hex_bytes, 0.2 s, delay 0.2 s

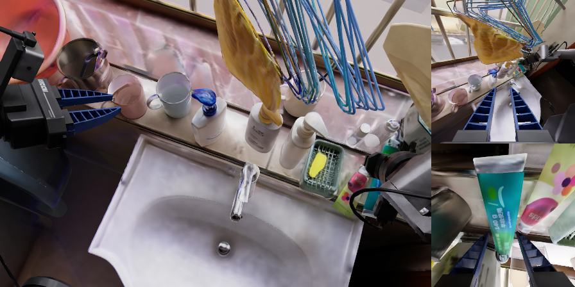R 406 824 237, 26 91 33, -93 14 34, 61. L -166 506 239, 82 47 33, 51 -34 -79, 31. Camera 859, 0 94 33, 100 0 0

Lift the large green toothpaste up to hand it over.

7FC8027FF800800800FFF800800800800800800AFE
